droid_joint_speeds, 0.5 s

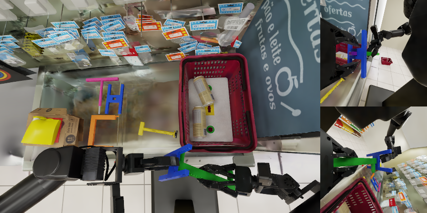R joints 43 -50 -4 -135 -38 16 51, 191 -70 239, 8 96 -27, 90 -18 -39, 29. L joints -26 74 -46 -133 -17 -32 -33, 237 28 298, -3 -85 -53, -24 52 -82, 68. Camera 296 -6 882, 24 12 -96, -1 -99 -13

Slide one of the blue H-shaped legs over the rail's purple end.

[0.00, 0.00, 0.00, 0.00, 0.00, 0.00, 0.00, 1.00, 0.01, 0.20, 0.09, 0.01, 0.11, -0.14, 0.09, 0.33]
